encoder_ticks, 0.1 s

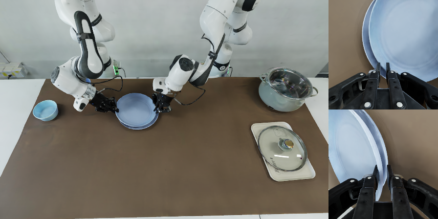R joints 2 -3 1 -143 46 130 -31, 438 -258 56, -6 55 -83, 4 -83 -56, 15. L joints -25 14 -23 -126 -22 154 21, 433 -39 45, 2 -37 -93, -71 -66 25, 13. Camera 1043 -36 899, -58 4 -81, 3 100 2
2075,2016,2063,423,2573,3524,1690,15,1767,2203,1783,619,1794,3799,2291,13

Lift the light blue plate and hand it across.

2076,2018,2064,426,2571,3523,1690,0,1767,2201,1783,616,1793,3803,2292,14
